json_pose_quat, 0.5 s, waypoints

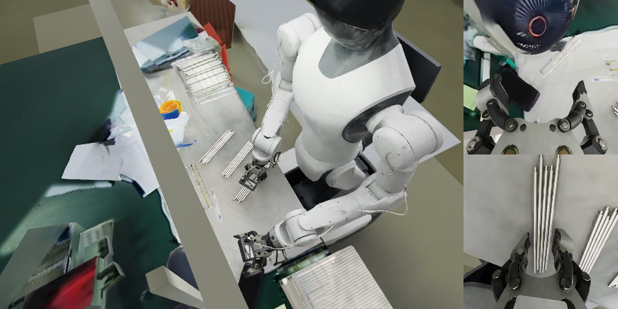R 252 -36 21, 25 14 -96, 51 -86 1, 44. L 458 242 130, 80 -12 -59, -17 -99 -3, 121. Camera 565 402 1130, -22 -46 -86, -90 43 0
{"right": {"position": [0.252, -0.036, 0.021], "rotation": [0.033, -0.954, -0.263, -0.142], "gripper": 0.044}, "left": {"position": [0.458, 0.242, 0.130], "rotation": [0.026, 0.887, -0.081, 0.454], "gripper": 0.121}}

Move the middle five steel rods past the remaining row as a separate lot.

{"right": {"position": [0.292, -0.049, 0.084], "rotation": [0.062, -0.932, -0.258, -0.247], "gripper": 0.103}}
